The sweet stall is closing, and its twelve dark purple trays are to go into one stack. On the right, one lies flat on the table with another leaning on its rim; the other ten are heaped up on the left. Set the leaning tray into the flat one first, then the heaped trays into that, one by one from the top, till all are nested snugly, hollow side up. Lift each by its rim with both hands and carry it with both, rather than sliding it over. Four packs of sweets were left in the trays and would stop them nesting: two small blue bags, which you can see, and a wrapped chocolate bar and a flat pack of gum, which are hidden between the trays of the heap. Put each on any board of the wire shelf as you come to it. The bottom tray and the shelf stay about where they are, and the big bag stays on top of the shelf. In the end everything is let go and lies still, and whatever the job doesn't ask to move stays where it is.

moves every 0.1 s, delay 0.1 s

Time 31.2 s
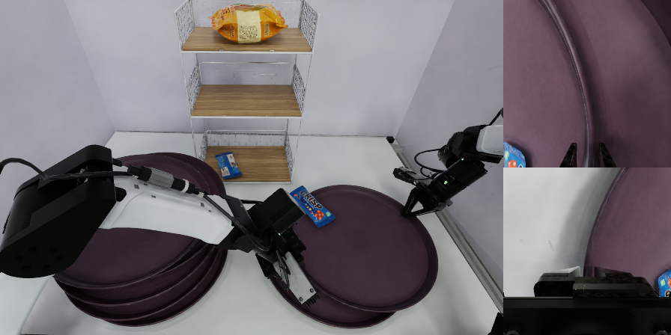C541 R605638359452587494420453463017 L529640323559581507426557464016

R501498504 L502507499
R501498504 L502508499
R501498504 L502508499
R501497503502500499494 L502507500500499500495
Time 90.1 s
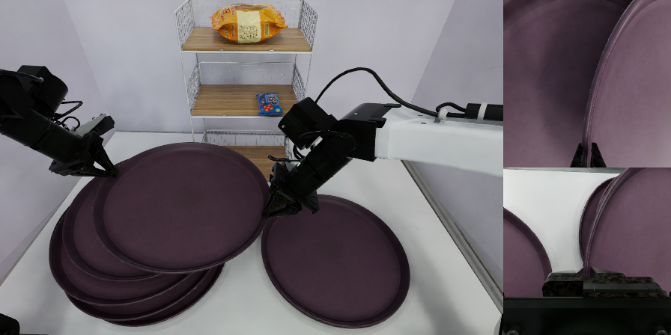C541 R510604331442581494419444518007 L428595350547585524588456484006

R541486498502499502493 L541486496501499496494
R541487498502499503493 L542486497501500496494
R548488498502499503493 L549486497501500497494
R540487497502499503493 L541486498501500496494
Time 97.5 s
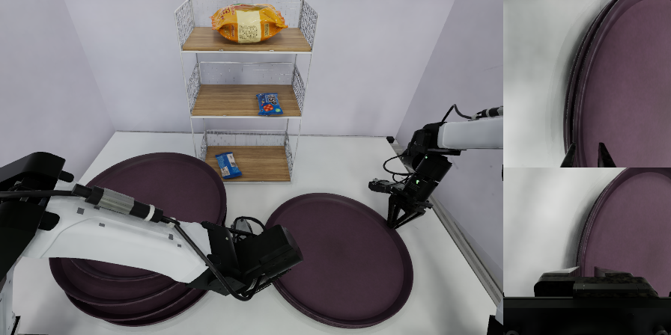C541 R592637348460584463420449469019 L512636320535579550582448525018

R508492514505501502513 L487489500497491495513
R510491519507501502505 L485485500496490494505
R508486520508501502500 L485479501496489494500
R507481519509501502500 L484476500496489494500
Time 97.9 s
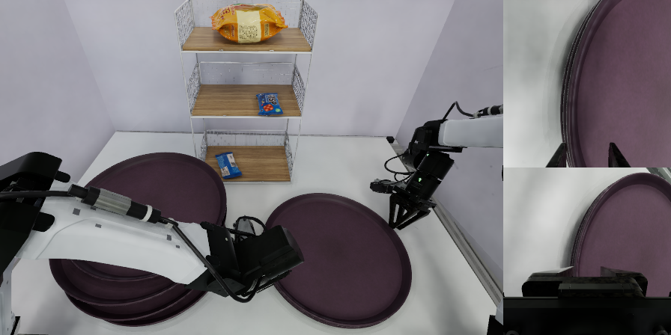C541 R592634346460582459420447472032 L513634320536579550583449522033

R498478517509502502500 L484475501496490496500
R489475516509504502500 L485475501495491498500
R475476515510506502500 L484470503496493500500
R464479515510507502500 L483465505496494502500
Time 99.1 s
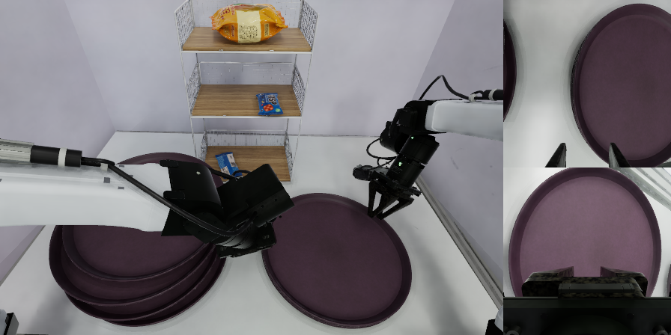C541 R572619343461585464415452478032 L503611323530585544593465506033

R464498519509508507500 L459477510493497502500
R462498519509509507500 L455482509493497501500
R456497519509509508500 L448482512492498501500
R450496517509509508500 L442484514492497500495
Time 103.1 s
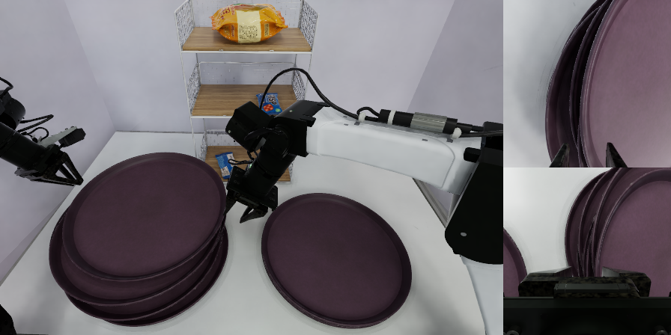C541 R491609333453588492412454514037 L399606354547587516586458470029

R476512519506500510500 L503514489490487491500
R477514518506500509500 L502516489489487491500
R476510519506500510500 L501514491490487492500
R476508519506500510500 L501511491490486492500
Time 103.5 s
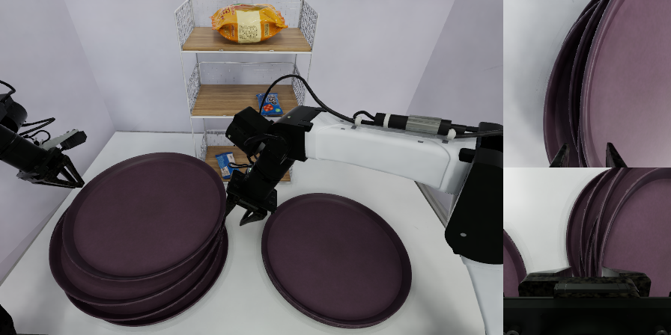C541 R491612334453588492412454514037 L399608354548586515585458469029

R477507518506500509500 L502510490490486492500
R478506517506500509500 L502508489490486492500
R478506517506499509500 L502507489490486492500
R480506516505499508500 L502507489490486492500
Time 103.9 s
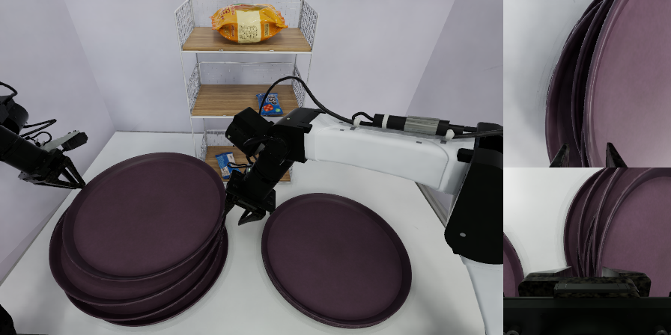C541 R490612334452587493413453514037 L399609354548586515585458469029

R482504514505499507500 L502507489490486492500
R485499512505499507500 L502505491490486492500
R487491510505500508500 L502501495492488494500
R490489508504500506500 L502498498494490496500
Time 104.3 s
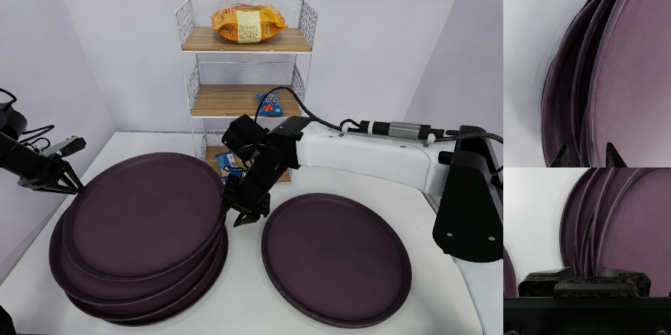C541 R487616336450586494414451513037 L399611352551585514585453475029

R494491505503500504500 L502499499495493497500
R497493503501500503500 L501500499496494499500
R499494502 L500500499497496499500
R500494501
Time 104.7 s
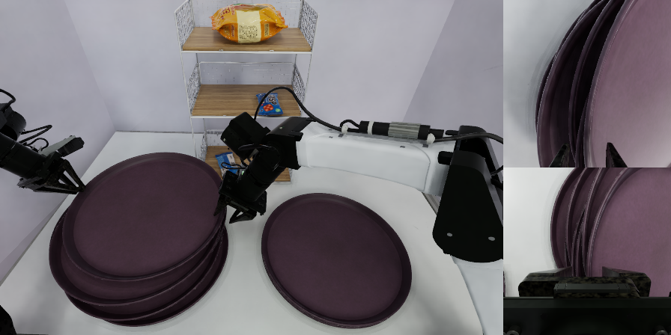C541 R485615338447585496416447512037 L400611352552584515585450482029

R501495500
R501496499
R501496499
R501496499
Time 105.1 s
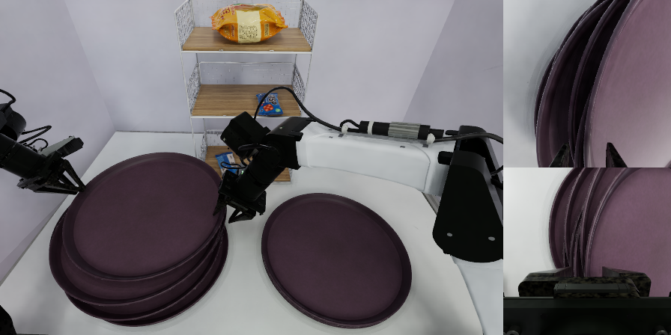C541 R485615338446584496416447512037 L400611352553584515585450484029

R501496499
R501496499
R501496499
R501497500
R501497500
R501497499
R501497499
R501497499
R501498500
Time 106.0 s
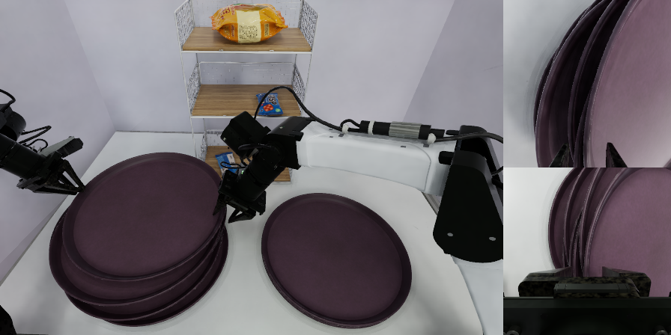C541 R484614338446584496416446511037 L400611352553584514585449484029

hold
hold
hold
hold
R499503500500500499482 L501503500500500501490
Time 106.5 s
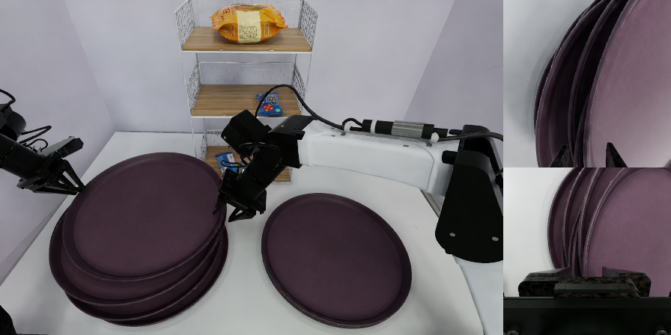C541 R485614338446584496416446511037 L400611352553584514585450484029

R497505501501499499482 L503505501501500501490
R496507502501499500487 L504507501501501501493
R496506503501500500494 L504507501501501501494
R497506504501500500494 L503505502501500501494
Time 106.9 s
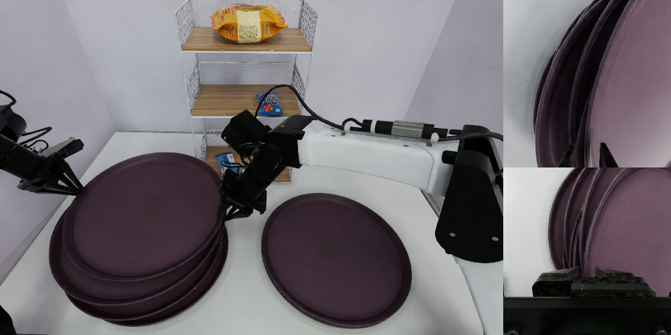C541 R485614338446584496416446512019 L400612351553584514585449484018

R496506503 L503504502
R497506504 L503503501
R497506504 L503503501
R497506504 L503502501
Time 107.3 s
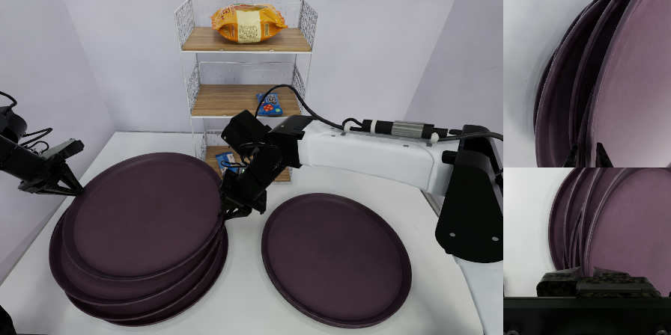C541 R485614338446584496416446512015 L400612351553584514585449484014

R497506503501500500495 L502501501501500501495
R497505503501500500495 L502499501501500501495
R498505503501500500487 L501498501501500501488
R499505503501500499490 L498498501501500501491
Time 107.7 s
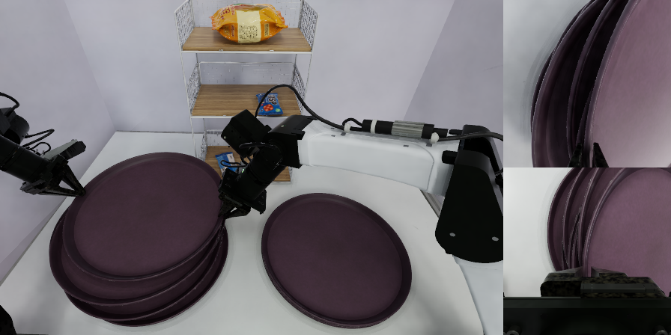C541 R485614338446584496416446511007 L401613351553583514584449484007

R496506503 L499501500500500501494
R494507503 L500503500500500501494
R494507503 L500503500500500501494
R494507503 L500503500
R494507503 L500503500
R494506503 L500503500
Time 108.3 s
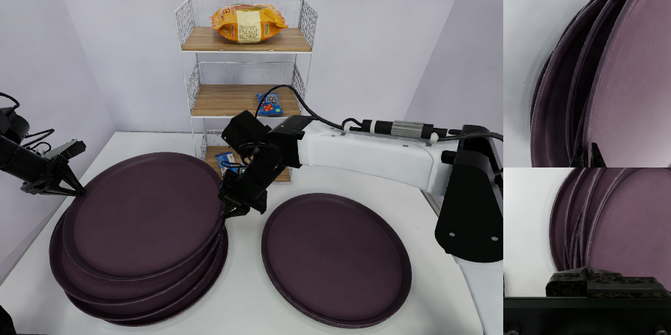C541 R485614338446584496416447512003 L401613351553583514584449483006

R494506503 L500503500
R494506503 L500502500
R494507503 L500503500
R494507503 L500503500
R494506503 L500503500
R497496502 L500494500
R501485500500500500497 L500486500500500500494
R502478499 L501478499
R504471498 L502471500
R516468491 L515466494
R528468484499500501497 L527465487500501501494
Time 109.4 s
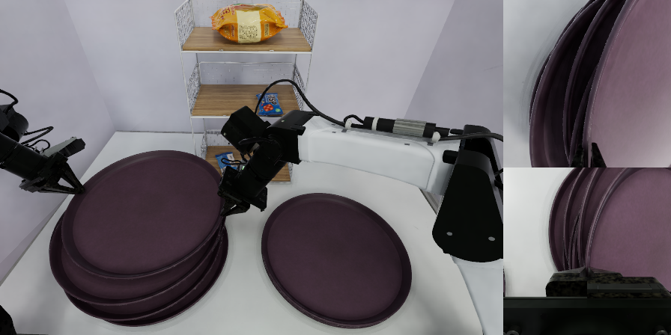C541 R485612338447584496416447512003 L401610352553584514584449483006

R529471483 L528470486
R537471478 L536474481
R539475477 L538482479498499498494
R543482474 L542488477497498498494
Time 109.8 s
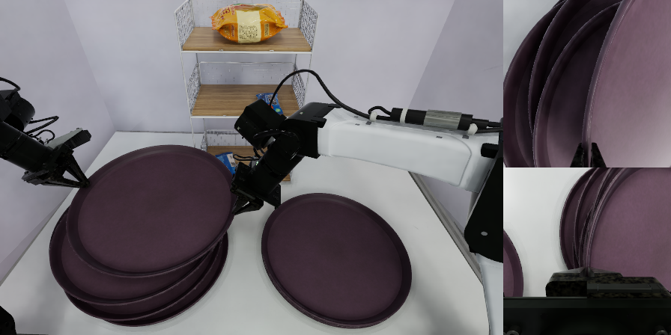C541 R493608335447585495416448514004 L409604349551585515586452481006

R546483477 L545489479498498498494
R545484481502498503497 L545489482499497498494
R545486483502498503497 L545490483499497499494
R531488488502498503497 L532492489499497499494
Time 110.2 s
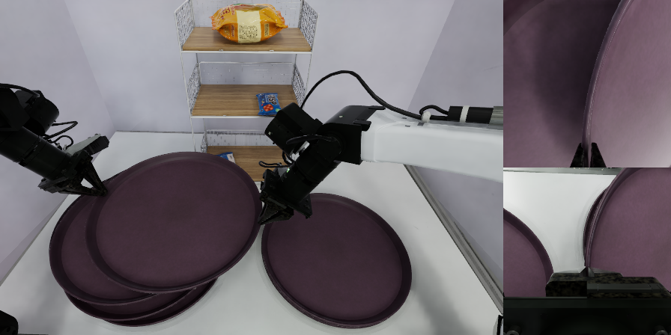C541 R507606328448585493415449515004 L423602342551585512585451482006

R531489490503498503497 L532493491499496499494
R534490491503498503497 L534494491499496498494
R543492489502498503497 L542496488498496498494
R532489489502497503497 L534494491499496498494
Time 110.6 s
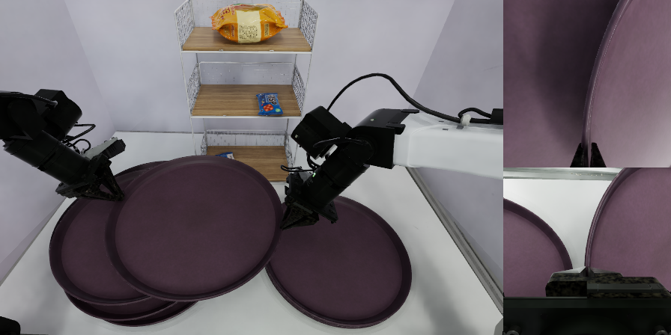C541 R518606325448585492415449515004 L433602338551585511586452483006

R533488493503497503497 L534493494499496498494
R535489495503497503497 L536494495499495498494
R543491495502497503497 L543495494498495499494
R534490494502497503497 L535495496498495498494
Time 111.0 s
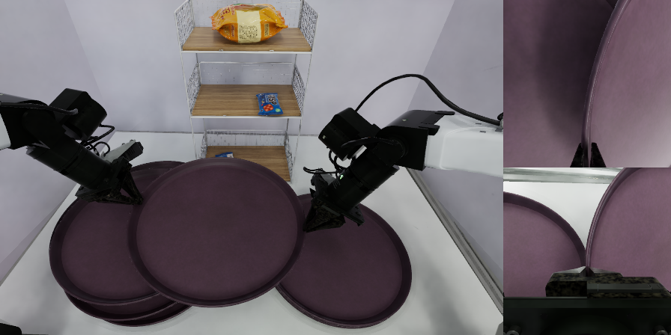C541 R529606324448585491415449514004 L445602336550586512586452483006

R533489497502497503497 L535495499498495498494
R534491500502497503497 L536495501498495498494
R542492501501496503497 L544496502498495499494
R534491499501497503497 L536495504499496499494
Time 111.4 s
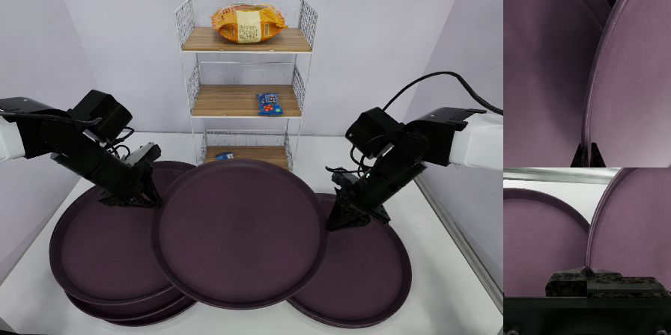C541 R540606325448585490415449512004 L455601334550585513586451486006

R534491500502496503497 L536494507499496499494
R535492501501495503497 L536495507499496499494
R542493503501495504497 L543495508499495499494
R533493500501495503497 L535496508499496499494
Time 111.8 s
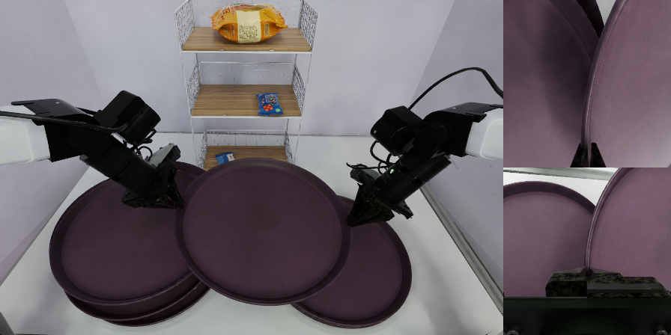C541 R552605328448584490415449511004 L467602334550585514586451489006

R531496502500494503497 L533498507499495499494
R531498504499492502497 L533499506499494500494
R538500508499491502497 L539500506500493500494
R530497506499492502497 L531499508500494500494
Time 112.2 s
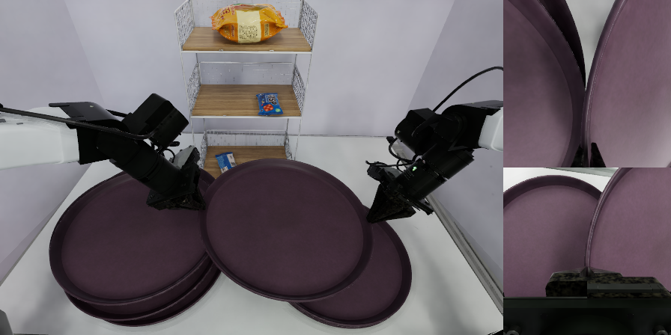C541 R563607331447584488415448508003 L477603334550585514586450492006

R529498506500491502497 L531502506501493499494
R530500508500490501497 L532504502501491499494
R537503512500488501497 L539508500501489499494
R528502507500490501497 L531506503501491500494
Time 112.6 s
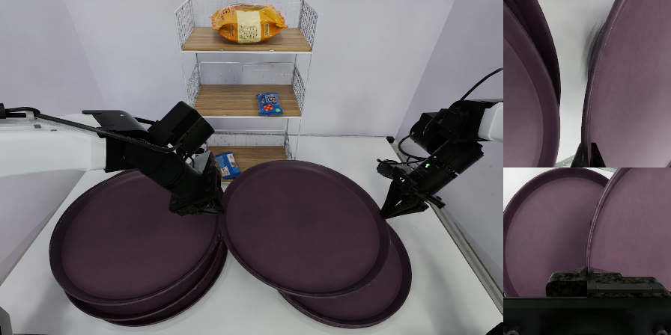C541 R572609336447583485415447503003 L487606333550585517587450498005

R527504507500489500497 L530509499501490499494
R526506507500488500497 L530511495501489499494
R526505508500487499497 L530512494501489499494
R527511509499485499497 L532519491500487498494
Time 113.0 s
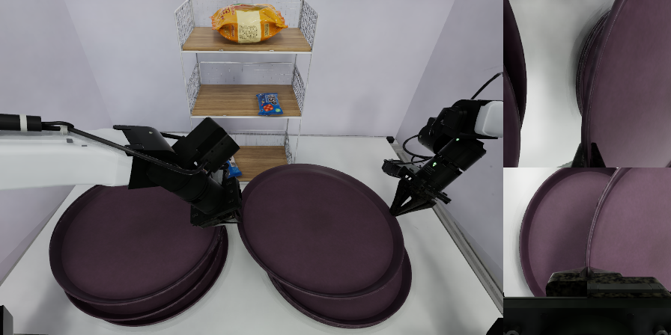C541 R581614341448583481416446495003 L496610331548585521586450506005

R526513509499485498497 L532522488500486498494
R518506505500487499497 L523516492501488498495
R515507504500487498497 L521517492501488498495
R514507503499488498497 L520518492501489498494
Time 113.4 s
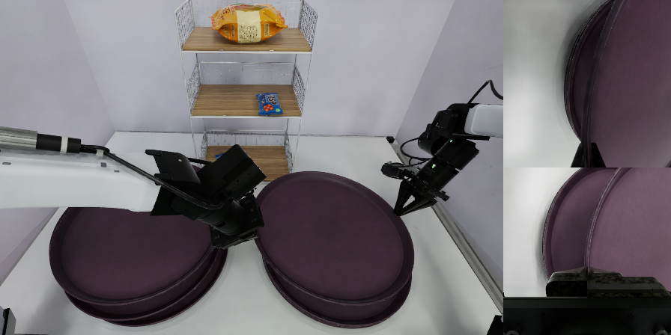C541 R587620345451583475417446486003 L504616326545585526585450515005

R513509506500487498497 L520520492501488498495
R512512505499487498497 L520524491501488497494
R509512503499488498497 L517524492501489497495
R507509503499489498497 L514522494501490497495
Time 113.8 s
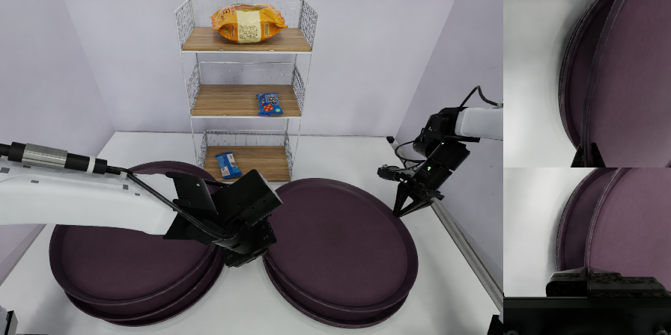C541 R590626348454584471418447478003 L509622321543585530583449523005

R505504502500491498497 L509515500501492498495
R504504500500493499497 L506514503502494499495
R503504499500495499497 L503513504502495500495
R503504498500495499497 L503514505502496500495
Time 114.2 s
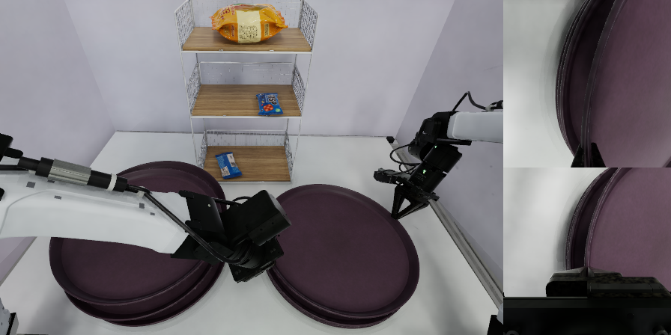C541 R591630350456584468419448473003 L512627319543584533580448528005

R502503497499496499497 L502512505501496500495
R502503496498496499497 L501512506501497501495
R502503495498497499497 L500512506
R502505495498497499497 L500513505
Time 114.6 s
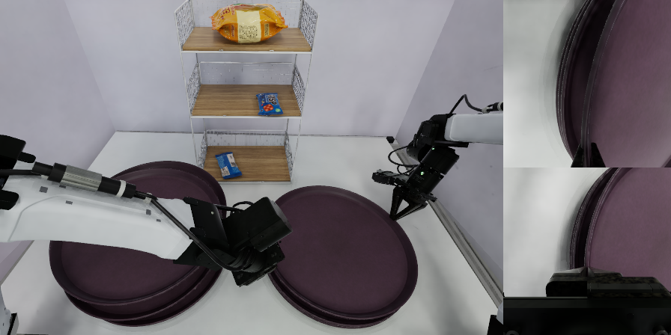C541 R591632351457585469419448472003 L512630319543584534580447528005

R502506494498497499497 L500514505
R501505493498497499497 L499513505
R501503492498497499497 L499511504
R501501491497497499497 L499508504
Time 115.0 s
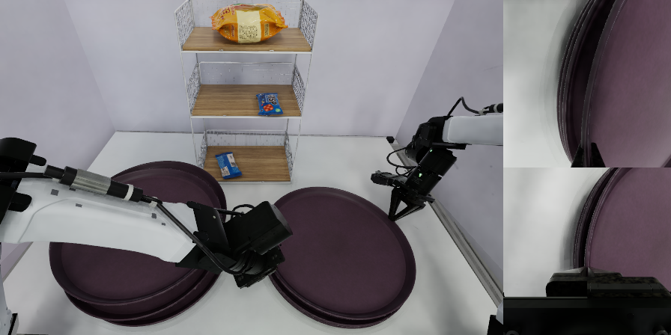C541 R592634352457585469419449471003 L513632319544583535580447528005

R501500491497497499497 L498507504
R501500490497498499497 L498507503
R501500490497497499497 L498506503
R501499490497498499497 L498506503
R500498491497498499497 L498505504
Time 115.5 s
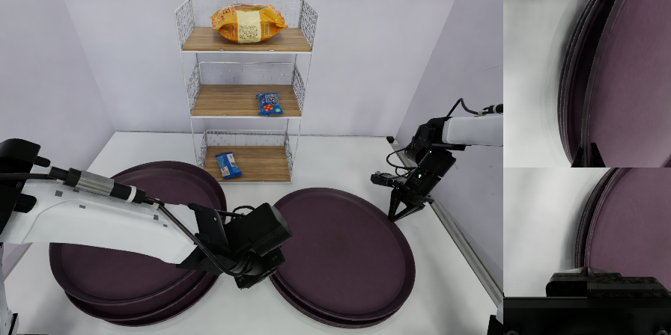C541 R592635352458585469419449470003 L513633319544583535579446529005

R500497491497498500497 L498503503
R499496492497498500497 L497502503
R499496492497498500497 L497501503
R499496492497499500497 L497501503
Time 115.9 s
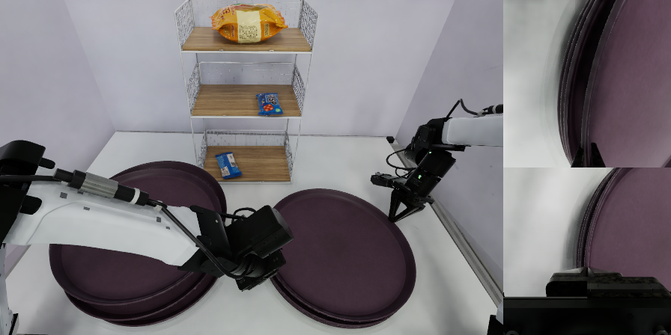C541 R592635352458585469419450470003 L513634318544583534579447529005

R498496492497499501497 L497501503
R498496492497499501497 L497501503
R498496493497499501497 L497500503
R498496493 L497500503
R499496493 L497500503
R499496494 L498499504
R498496494 L499499504
R498496495 L499499504
R498496495 L499499504
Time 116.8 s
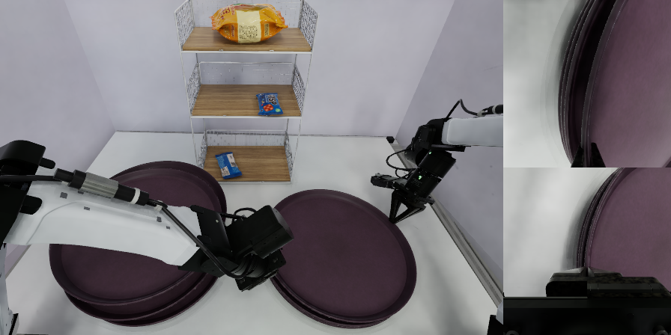C541 R592635351459585468419450469003 L513634318543584534580447529005

R498496496 L499500503
R498497497 L499500503
R498497499 L499500503
R498498500 L499500503
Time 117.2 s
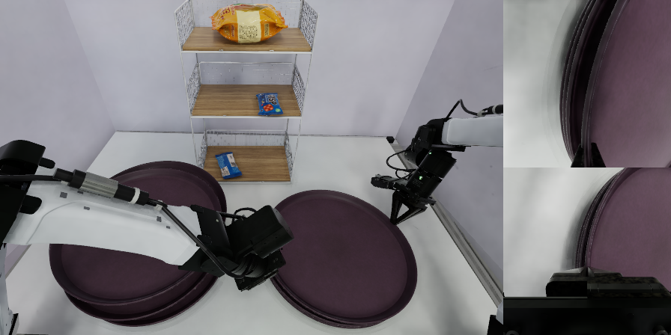C541 R593635350459585466419449470003 L513634318543584534580448528005

R498498501 L499500503
R498498501 L499500503
R498498501 L499500503
R499498502501501501514 L498499503501499499514
R500498502501501501513 L497499502501499499511
R503497505501501500526 L496497500500499499523
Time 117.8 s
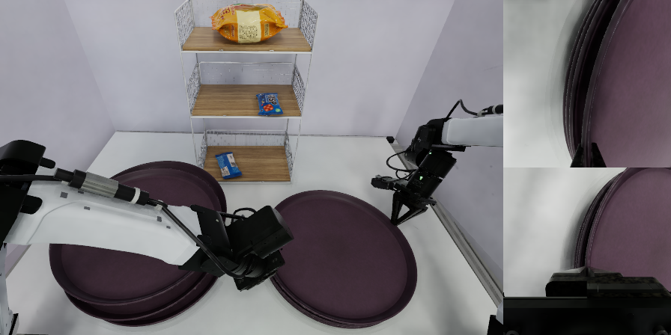C541 R592634348459583463420448471009 L511634320540584536581449530011

R508501516506502500515 L503493489498504496513
R511503524509503499514 L505490480497507495513
R513501529512504499505 L505486478496508495505
R512494532513504498500 L506478478496509494500
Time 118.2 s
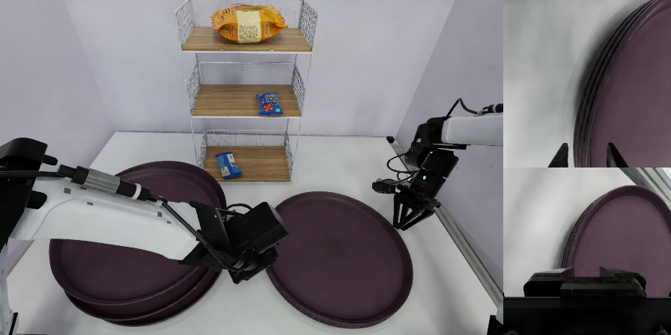C541 R591630343459579455422444473032 L508635324535584541580451534031

R511488531514505498500 L510468478496509493500
R499485530518508497500 L511459479495510492500
R487485528523511497500 L512454480494511492500
R473489527524513497500 L510449481492512491500
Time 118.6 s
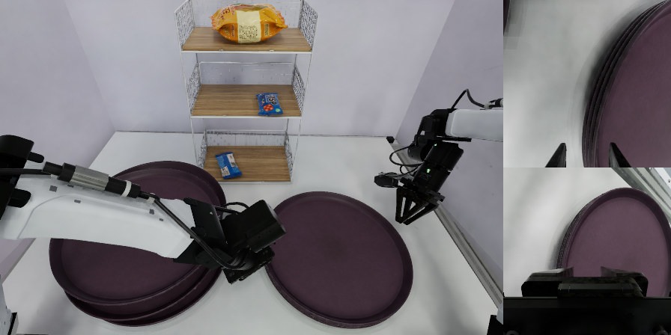C541 R591624343459581458421445472033 L505632323532586540581453534033

R462497527524515498500 L507445482490514490500
R461506534523515499500 L504447481489516490500
R462512537521516500500 L496448481487518491500
R462512541521517501500 L490451480487520491500
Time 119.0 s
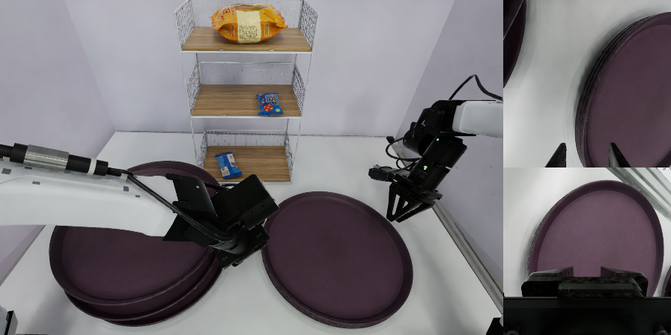C541 R580617339460586468419450469033 L502622325534587537581453536033

R459509542522517502500 L484452479486521491500
R469507543521514503500 L492460477488519491500
R467504543521514504500 L490464476489520491500
R465503544521515504500 L487468476489521491500
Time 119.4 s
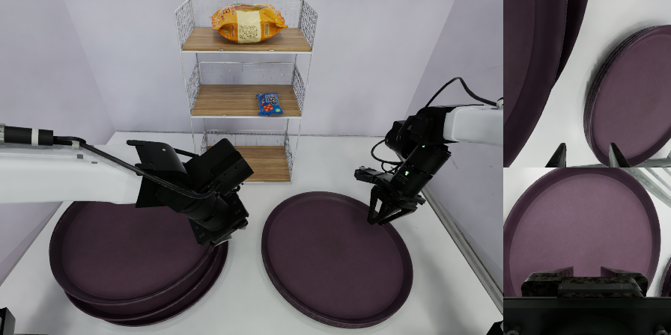C541 R570618338460588477416454471033 L493613327535589528582456537033

R457503541521515504500 L479468479489521490500
R463502541519513504500 L485470480491519489500
R463500543520514505500 L483475478492519489500
R463500545520515505500 L481484475492520491500
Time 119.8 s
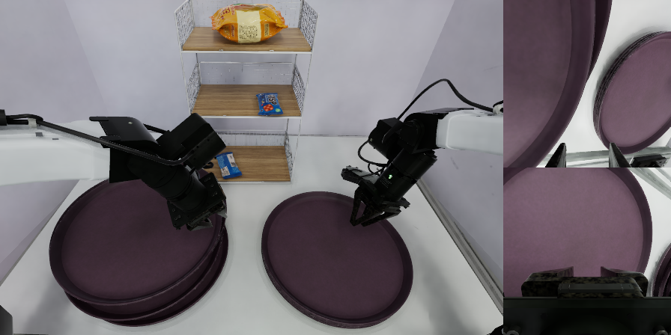C541 R560617336459590483415456471033 L484607330537590522583457536033

R456499542520515505500 L473489477492520492500
R461498542519513505500 L482488478493518491500
R460496544519514506500 L483488479495518490500
R460495545519515507500 L483490479496518489500
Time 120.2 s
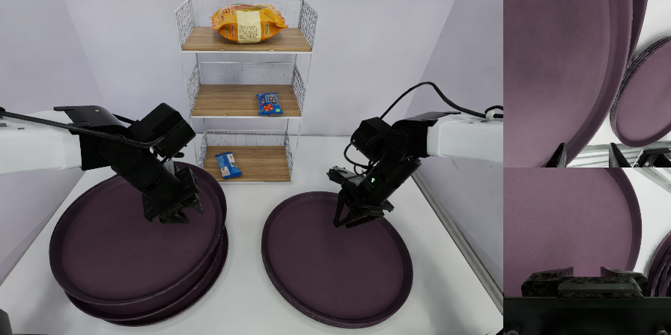C541 R550617335459590489414457473033 L471606331537592517585460534033

R453494543520515507500 L475493481497518489500
R458494542519513507500 L484491482497516489500
R457492543518514508500 L486490482499517488496
R455490545518515509500 L487492483500517488500
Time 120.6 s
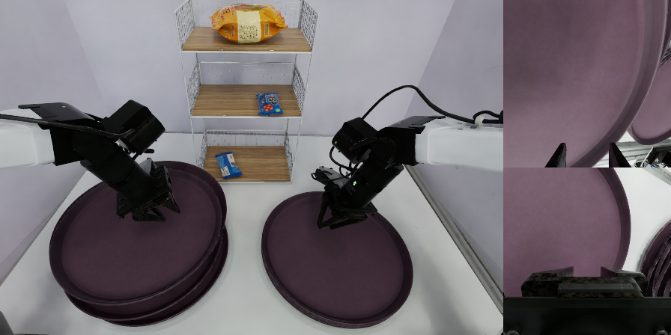C541 R541617334459591494412459475033 L459606332536592514586461533033

R448488544518515510500 L478496484501516488500
R451487544518512511500 L487494484501515488500
R448485547517513512505 L489493485503516488500
R445484550516514512505 L489493486504516488500
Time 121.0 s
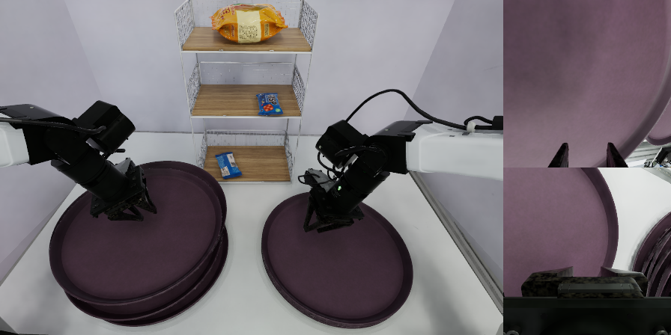C541 R533616332460591498411460477034 L446607332536592514587462532030

R437484549516514512500 L481496488505515488500
R445487546515512512500 L492494487504514488500
R457489546514512512500 L506492487504515488500
R456487546514512513500 L506492488506516487500
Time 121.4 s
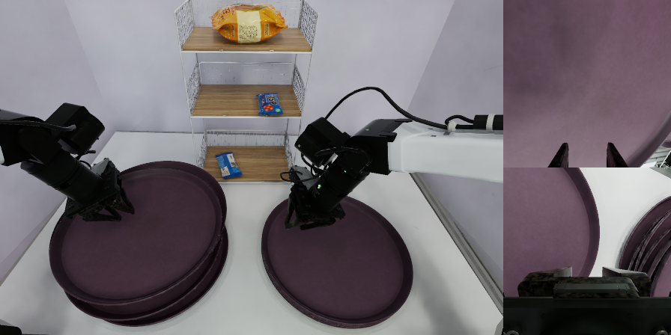C541 R523615332459591501411460479037 L435608333534592516587462531030

R446484546514512513500 L494494490507514488500
R434482544514511514500 L481495491509512488500
R443485542513511514500 L493492492509513488500
R457489541512511513500 L510491491508515488500
